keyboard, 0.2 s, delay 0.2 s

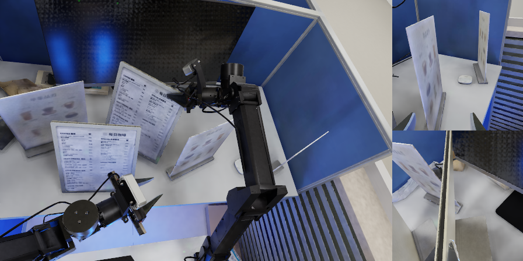R 98 557 452, -87 46 20, 38 34 86, 5. L 77 622 191, 83 3 56, 56 -1 -83, 45. Camera 878, 25 82 51, 96 -30 0

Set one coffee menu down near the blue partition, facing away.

R> d16 r7 e12 x5
